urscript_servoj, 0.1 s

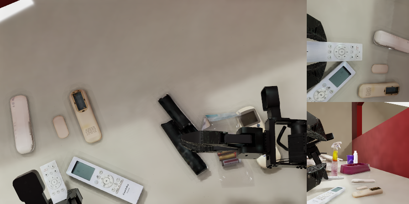R joints 10 -46 23 -89 -99 39 43, 304 -114 192, 41 91 -1, -1 -1 -100, 47. L joints 8 44 -29 -118 81 36 56, 310 186 59, 41 -4 -91, 4 -100 7, 40. Camera 154 16 1181, 25 -10 -96, -38 -92 0
servoj([0.1805, -0.8010, 0.4079, -1.5491, -1.7320, 0.6809, 0.7525]) # right
rq_move(129) # right
servoj([0.1399, 0.7724, -0.5134, -2.0662, 1.4174, 0.6321, 0.9691]) # left
rq_move(146) # left

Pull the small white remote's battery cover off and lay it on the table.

servoj([0.1536, -0.7823, 0.4240, -1.5425, -1.7252, 0.6957, 0.7435]) # right
rq_move(132) # right
servoj([0.1789, 0.8235, -0.4405, -2.1121, 1.5036, 0.6009, 0.8501]) # left
rq_move(255) # left
